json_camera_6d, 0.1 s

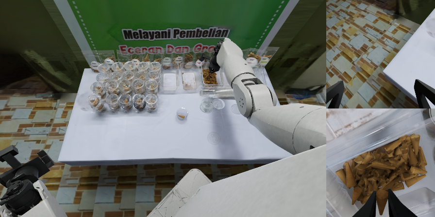R 321 -247 1064, -4 41 91, 39 -83 40, 15. L -487 196 586, -58 -17 80, 75 -50 44, 89. Base. Head -43 60. Camera 912, -1 -49 -87
{"right": {"position": [0.321, -0.247, 1.064], "rotation": [-0.920, -0.371, 0.127, 0.390, -0.832, 0.395], "gripper": 0.015}, "left": {"position": [-0.487, 0.196, 0.586], "rotation": [-0.323, -0.850, -0.415, 0.745, -0.499, 0.442], "gripper": 0.089}, "base": [0.000, 0.000, 0.000], "head": [-0.752, 1.052]}

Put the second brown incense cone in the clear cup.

{"right": {"position": [0.313, -0.256, 1.036], "rotation": [-0.918, -0.378, 0.123, 0.396, -0.838, 0.376], "gripper": 0.010}, "left": {"position": [-0.487, 0.196, 0.587], "rotation": [-0.324, -0.850, -0.415, 0.745, -0.500, 0.442], "gripper": 0.089}, "base": [0.000, 0.000, 0.000], "head": [-0.751, 1.053]}
